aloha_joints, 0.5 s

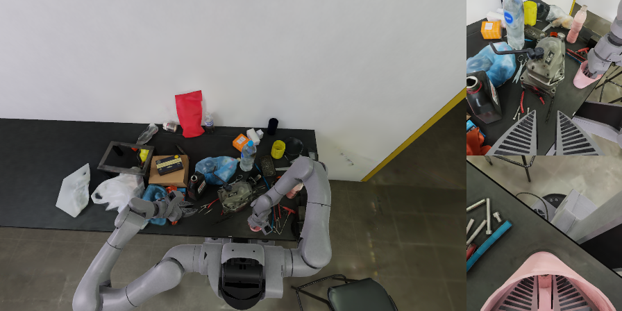R joints 21 -9 -152 -125 -32 1 34, 255 -90 44, 0 0 -100, -58 81 0, 19. L joints 151 54 -81 -153 -58 67 -51, 258 239 330, 29 -51 -81, -76 -64 12, 26. Camera -97 23 1524, 48 2 -88, 4 -100 0
[2.631, 0.944, -1.409, -2.676, -1.007, 1.168, -0.888, 0.22, 0.360, -0.158, -2.659, -2.182, -0.552, 0.025, 0.591, 0.16]

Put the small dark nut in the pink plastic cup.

[2.631, 0.944, -1.409, -2.676, -1.007, 1.168, -0.888, 0.22, 0.558, -0.225, -2.601, -2.323, -0.462, 0.108, 0.604, 0.16]
